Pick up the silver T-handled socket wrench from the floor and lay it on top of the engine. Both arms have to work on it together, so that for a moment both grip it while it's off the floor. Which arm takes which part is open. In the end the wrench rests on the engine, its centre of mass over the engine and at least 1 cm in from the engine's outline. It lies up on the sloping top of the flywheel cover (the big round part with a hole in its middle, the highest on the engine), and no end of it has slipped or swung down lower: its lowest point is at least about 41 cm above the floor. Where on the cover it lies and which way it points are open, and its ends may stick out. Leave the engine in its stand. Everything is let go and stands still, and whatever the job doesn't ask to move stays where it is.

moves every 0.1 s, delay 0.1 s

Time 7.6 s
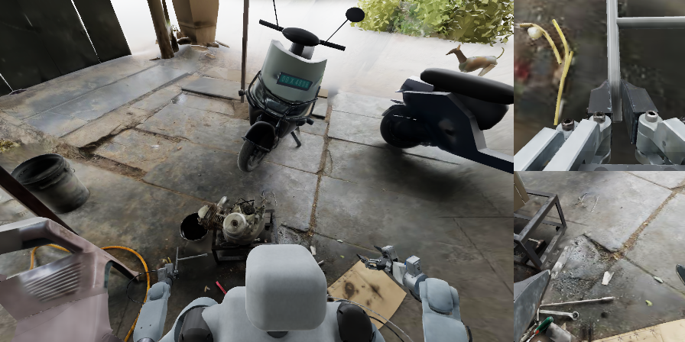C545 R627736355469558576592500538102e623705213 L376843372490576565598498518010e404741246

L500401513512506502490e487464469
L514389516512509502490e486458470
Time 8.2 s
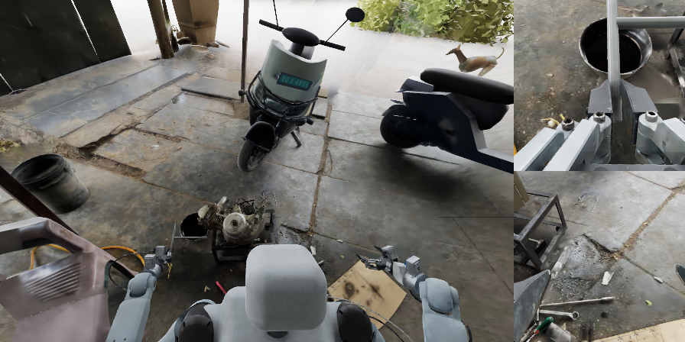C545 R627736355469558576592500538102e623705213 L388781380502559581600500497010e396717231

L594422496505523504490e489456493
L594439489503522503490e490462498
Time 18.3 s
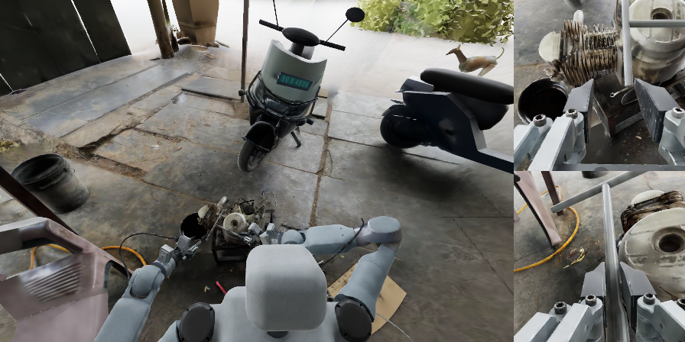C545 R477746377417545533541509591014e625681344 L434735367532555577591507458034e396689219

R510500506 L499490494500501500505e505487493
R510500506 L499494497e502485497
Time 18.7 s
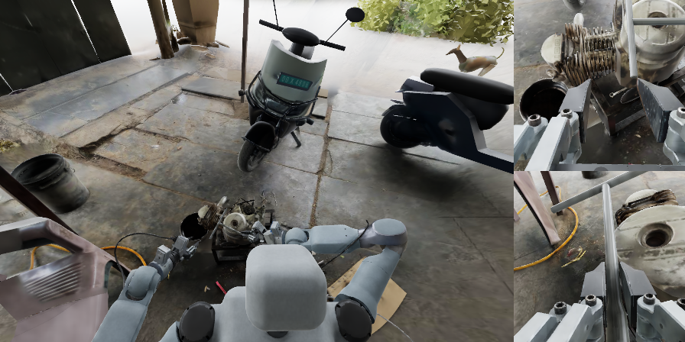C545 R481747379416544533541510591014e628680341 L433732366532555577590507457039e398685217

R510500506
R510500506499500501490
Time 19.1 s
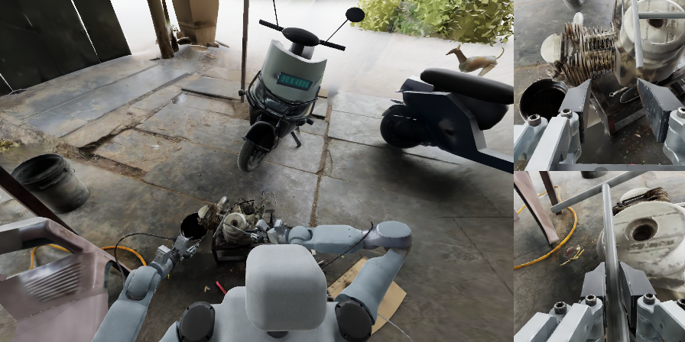C545 R485747382416544532540510591014e631680338 L433732365532555577590507457039e398685217

R509500506
R509500506
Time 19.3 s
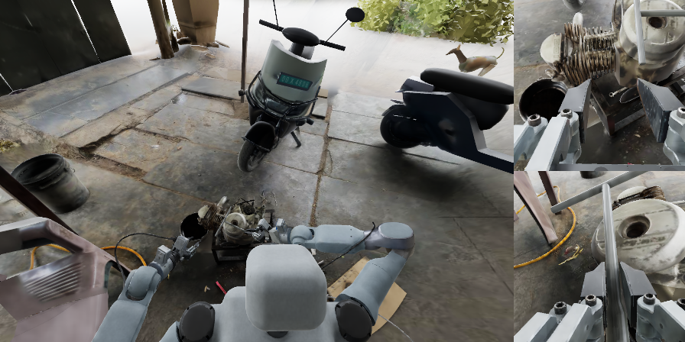C545 R488747383416544532540511591014e632680337 L433732365532555577590507457039e398685217

R509500506
R506500504
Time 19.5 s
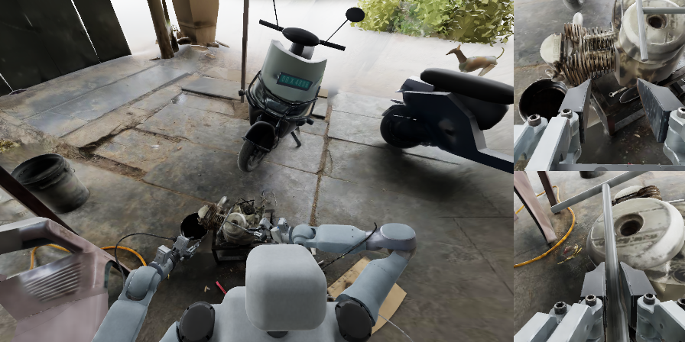C545 R489748384416544532540511591014e633680335 L433732365532555577590507457039e398685217

R505500504500499501490
R505501503
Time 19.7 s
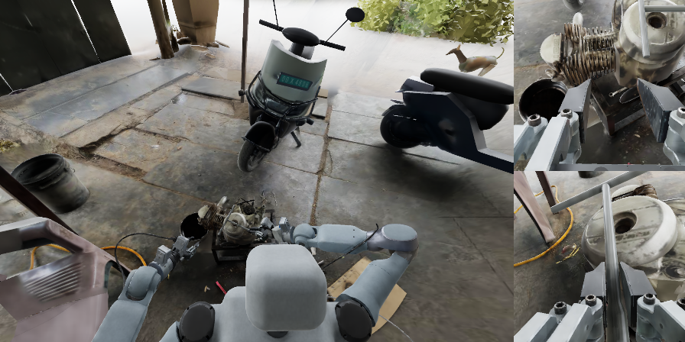C545 R491748385416544532540511591014e634680334 L433732365532555577590507457039e398685217

R506502505
R504502503
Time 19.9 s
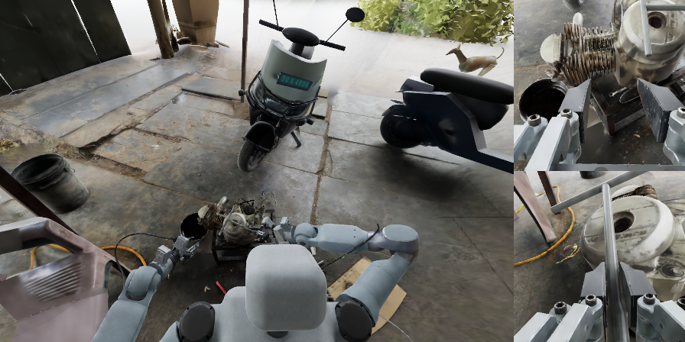C545 R492748386416544532540511591014e634680334 L433732365532555577590507457039e398685217

R503503502
R503504502
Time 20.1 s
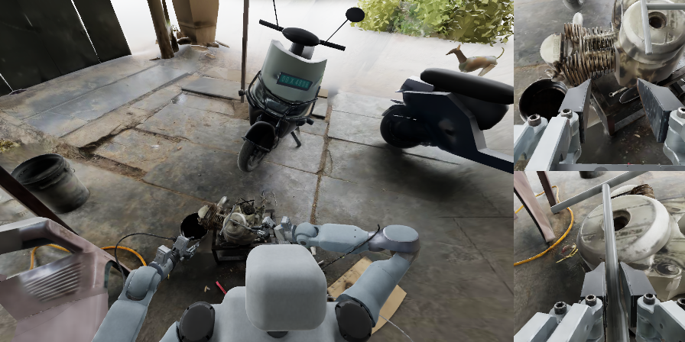C545 R493748386416544532540511591014e635680334 L433732365532555577590507457039e398685217

R503504502
R501503501
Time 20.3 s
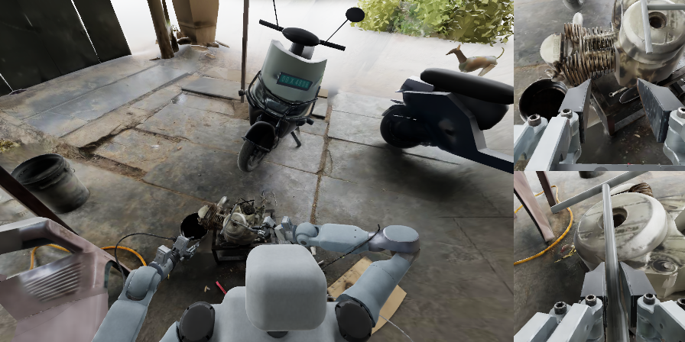C545 R493749387416544532540511591014e635680333 L433732365532555577590507457039e398685217

R500504501
R500505500
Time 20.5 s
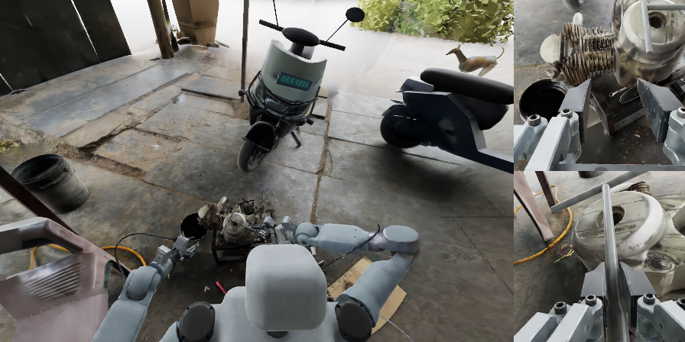C545 R494750388416544532540510591014e635680333 L433732365532555577590507457039e398685217

R499505500
R498504500
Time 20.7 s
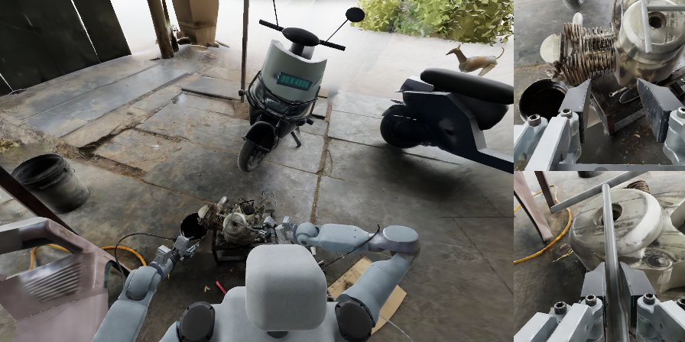C545 R494751388416544532540511591014e635681333 L433732365532555577590507457039e398685217

R498503499
R498503499
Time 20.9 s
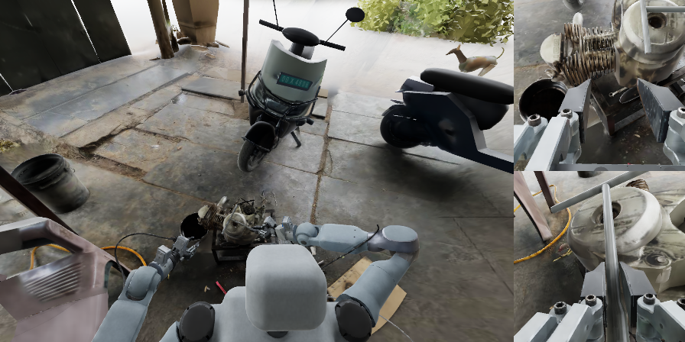C545 R494751388416544532540510591014e635681334 L433732365532555577590507457039e398685217

R498504499
R498504499
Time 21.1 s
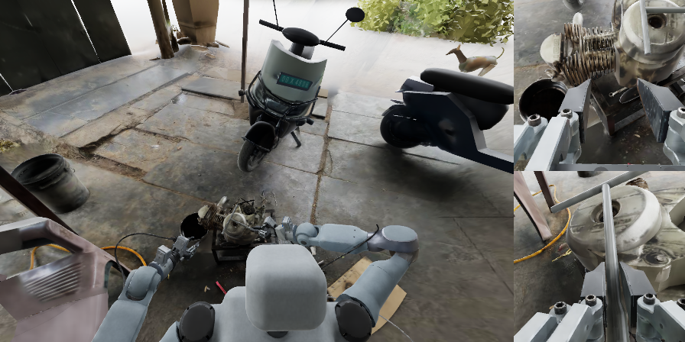C545 R494752389416544532540510591014e635681334 L433732365532555577590507457039e398685217

R498505499
R498504499
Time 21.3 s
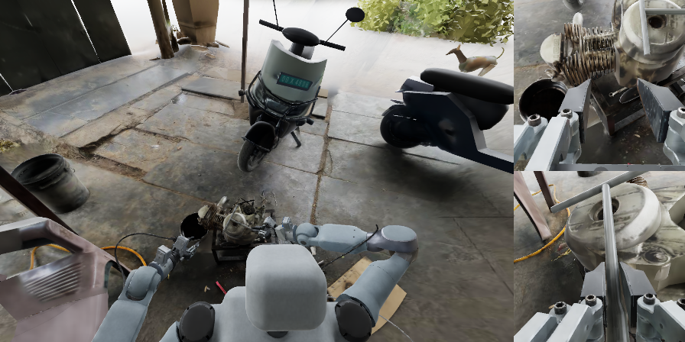C545 R494753389416544532540510591014e634681334 L433732365532555577590507457039e398685217

R498503499
R498501498
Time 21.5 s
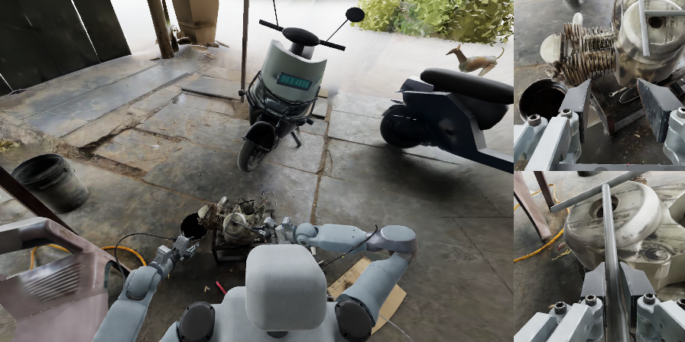C545 R494754389416544532540511591014e634682334 L433732365532555577590507457039e398685217

R498501498
R498501498e498496503
R498501498e498496503
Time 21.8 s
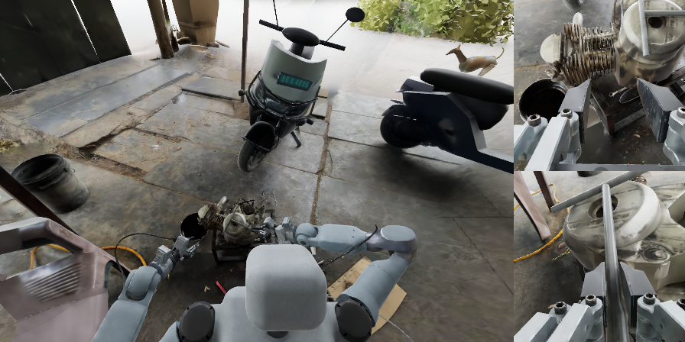C545 R494754389416543532540511591014e634681334 L433732365532555577590507457039e398685217

R498501498
R499500498
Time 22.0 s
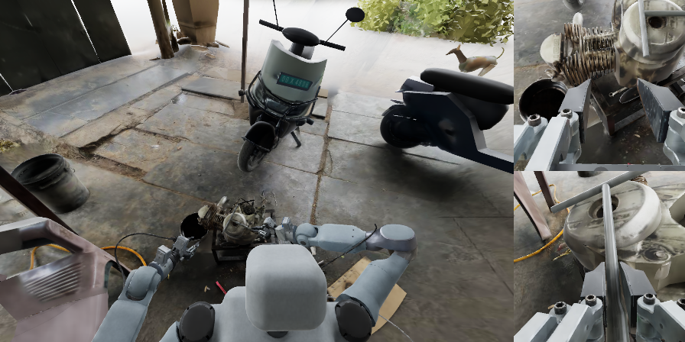C545 R494754389416543532540510591014e634681335 L433732365532555577590507457039e398685217

R499500498
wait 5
R499500499500499500514
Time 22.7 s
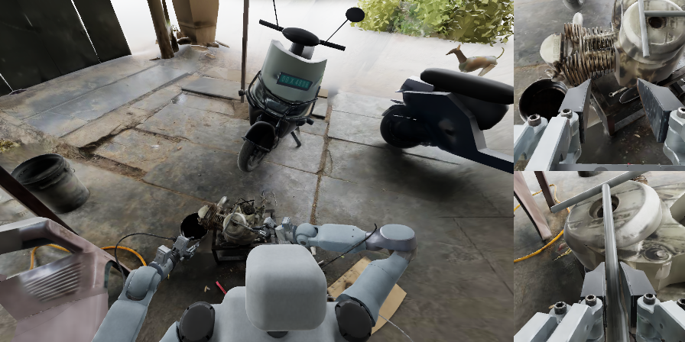C545 R494754389416543532540511591014e634681335 L433732365532555577590507457039e398685217

R499500499500500500509
R500501501500500500507
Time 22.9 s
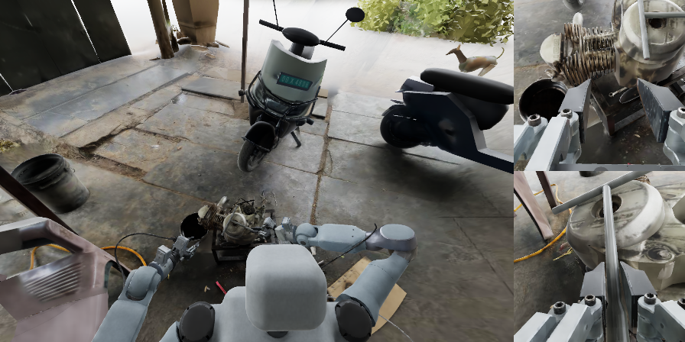C545 R494754388415543531539511591018e634681335 L433732365532555577590507457039e398685217

hold
hold
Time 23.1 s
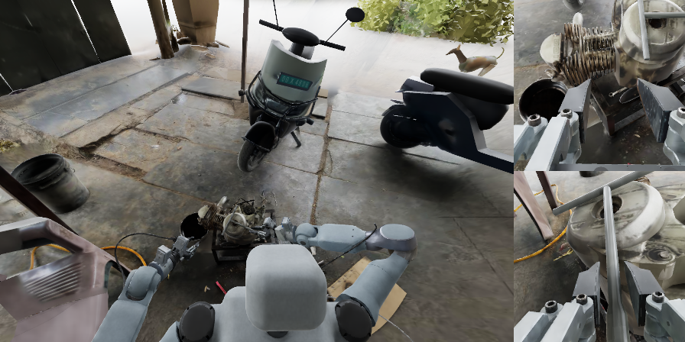C545 R494754388415543531539511591022e634681335 L433732365532555577590507457039e398685217

hold
R504496499
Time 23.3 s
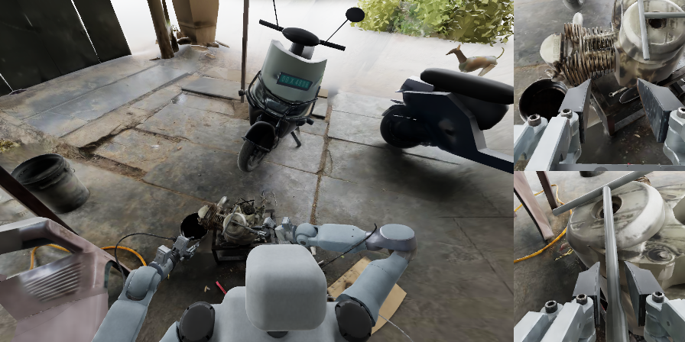C545 R494754388415543531539511591022e634681335 L433732365532555577590507457039e398685217

R507492496
R509488495
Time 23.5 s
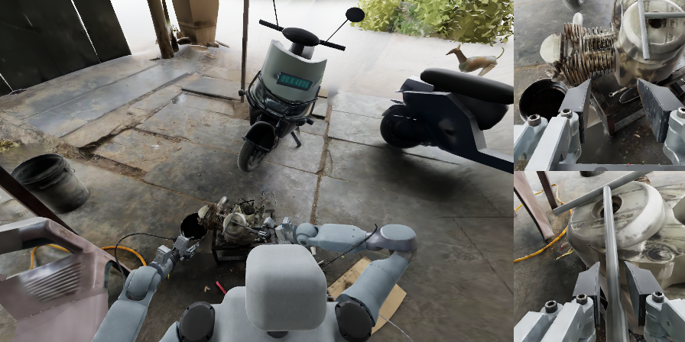C545 R495753388415543531539511591022e634680334 L433732365532555577590507457039e398685217

R508488494500500500511
R508488494500500500511
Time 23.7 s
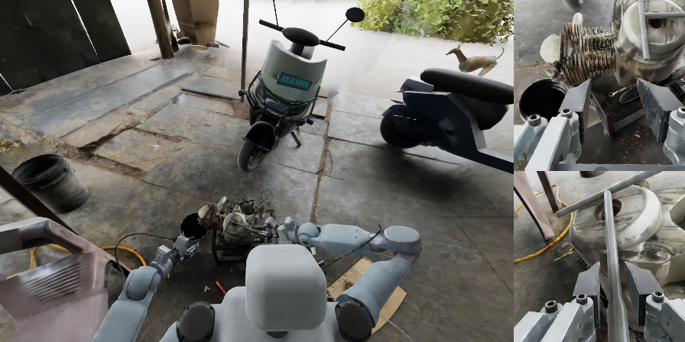C545 R496751387415543531539511591023e636679332 L433732365532555577590507457039e398685217

R509488494500500500508
R509488494
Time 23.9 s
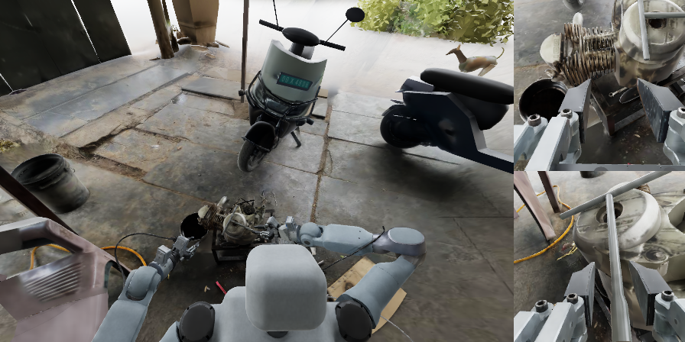C545 R498748386415543531539511591031e638678330 L433732365532555577590507457039e398685217

R509488495
R508488494
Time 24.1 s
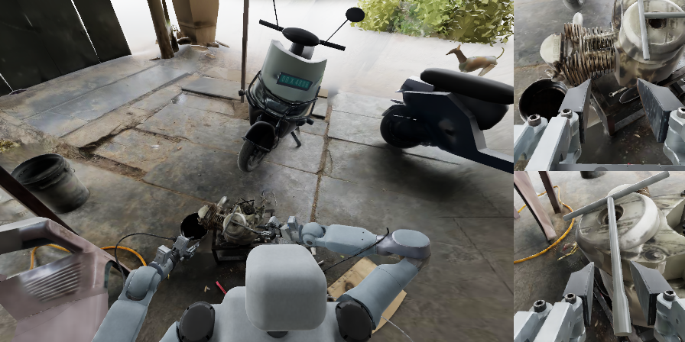C545 R500746385415543531539511591032e640677327 L433732365532555577590507457039e398685217

R505493497
R505492496500500500508
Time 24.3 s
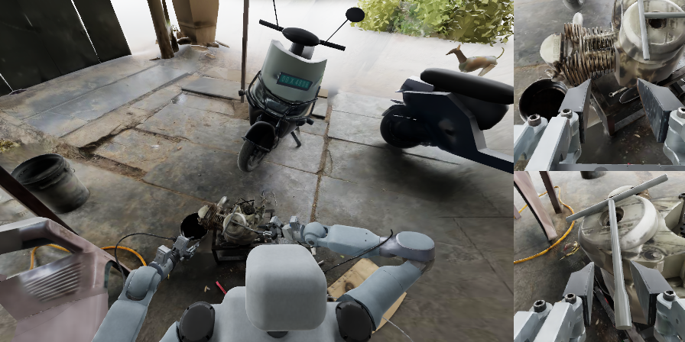C545 R501744384415543531539511591032e641677325 L433732365532555577590507457039e398685217

R507490495500500500508
R509487495500501500506
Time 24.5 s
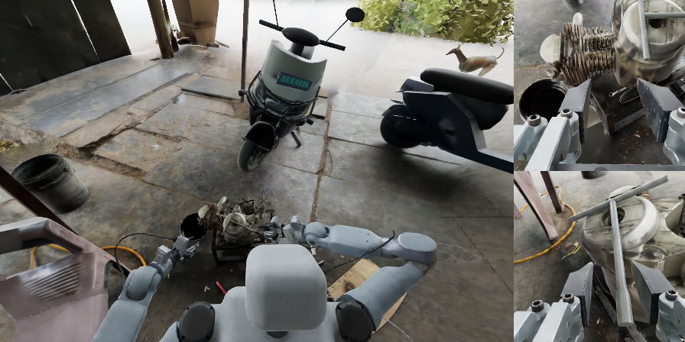C545 R502743383415544531539511591036e642676323 L433732365532555577590507457039e398685217

R508488495
R508487495
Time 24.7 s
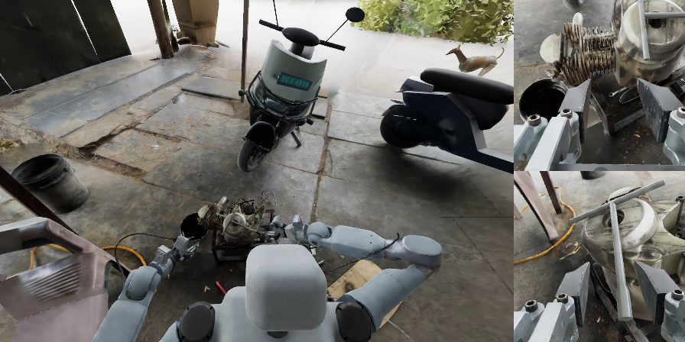C545 R504741382416544531539511591040e644676320 L433732365532555577590507457039e398685217

R508487495
R505491497
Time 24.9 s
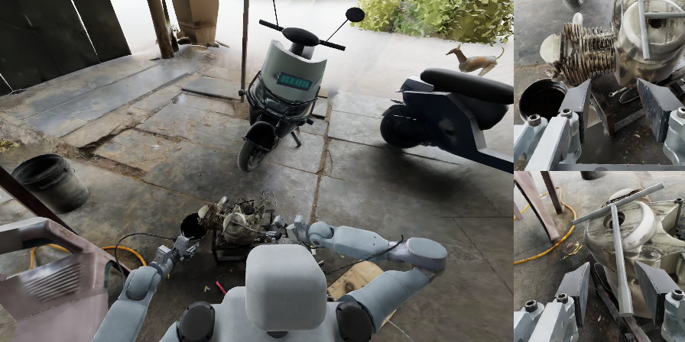C545 R506738381416544531540511591040e645675318 L433732365532555577590507457039e398685217

R502496499
hold
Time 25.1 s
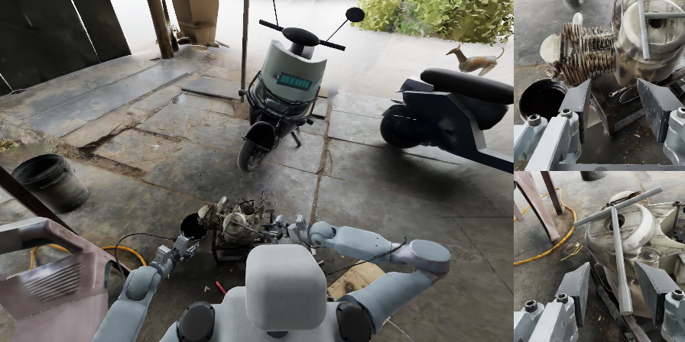C545 R506737381416544531540511591040e646675316 L433732365532555577590507457039e398685217

hold
hold
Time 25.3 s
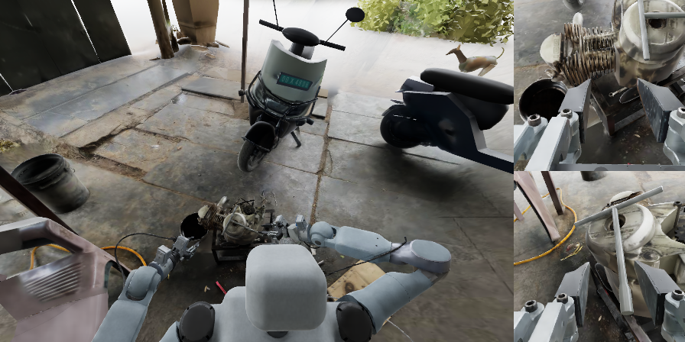C545 R506737381416544531539511591040e646675316 L433732365532555577590507457039e398685217

hold
hold
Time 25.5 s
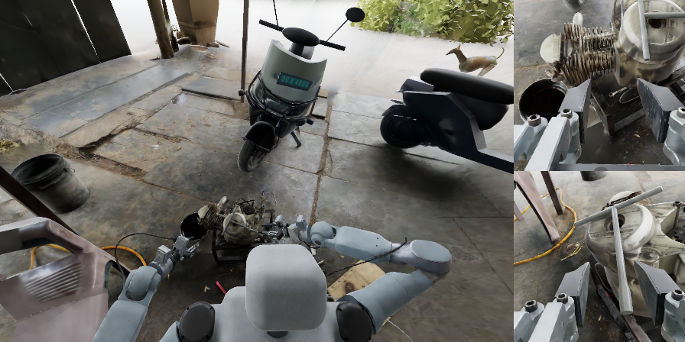C545 R506737381416544531540511591040e646675316 L433732365532555577590507457039e398685217

hold
hold
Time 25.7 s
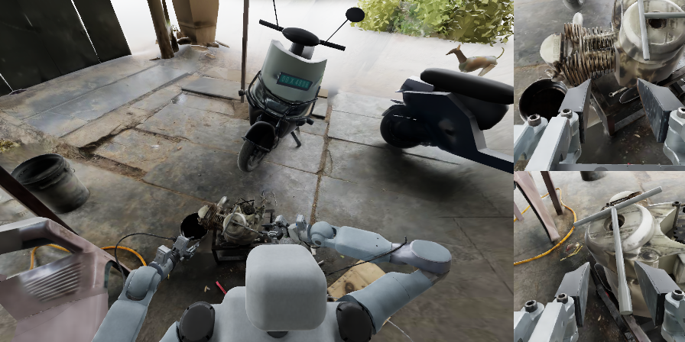C545 R506737381416544531540511591040e646675316 L433732365532555577590507457039e398685217

hold
hold
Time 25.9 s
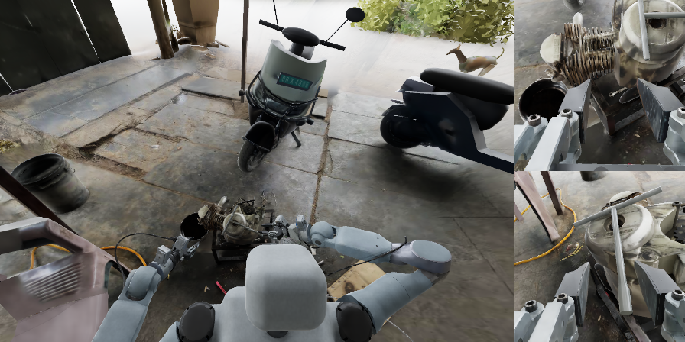C545 R506737381416544531540511591040e646675316 L433732365532555577590507457039e398685217

hold
hold
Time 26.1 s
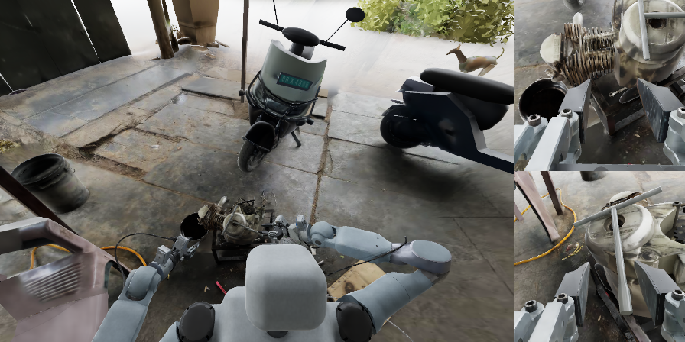C545 R506737381416544531540511591040e646675316 L433732365532555577590507457039e398685217

hold
hold
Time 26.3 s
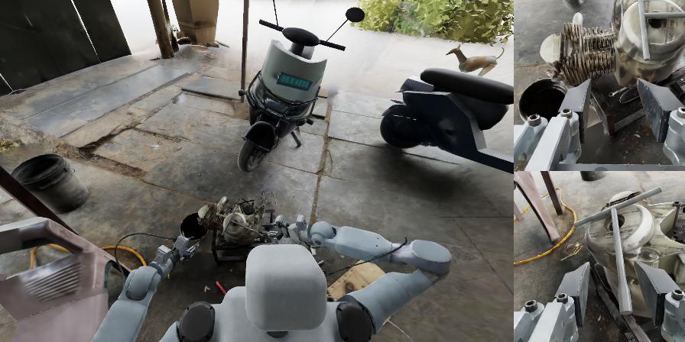C545 R506737381416544531540511591040e646675316 L433732365532555577590507457039e398685217

done
